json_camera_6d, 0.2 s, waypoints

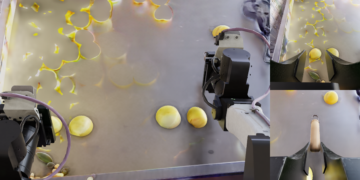R 209 -47 963, 1 -51 86, 100 2 1, 23. L -222 54 815, 0 -67 74, 100 1 1, 47. Camera 852, 2 -57 -82
{"right": {"position": [0.209, -0.047, 0.963], "rotation": [0.021, -0.861, -0.508, 1.000, 0.021, 0.006], "gripper": 0.023}, "left": {"position": [-0.222, 0.054, 0.815], "rotation": [0.013, -0.738, -0.675, 1.000, 0.007, 0.012], "gripper": 0.047}}

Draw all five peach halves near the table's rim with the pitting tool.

{"right": {"position": [0.220, -0.078, 0.974], "rotation": [0.023, -0.815, -0.578, 1.000, 0.028, 0.000], "gripper": 0.000}, "left": {"position": [-0.222, 0.054, 0.815], "rotation": [0.013, -0.738, -0.674, 1.000, 0.007, 0.012], "gripper": 0.048}}
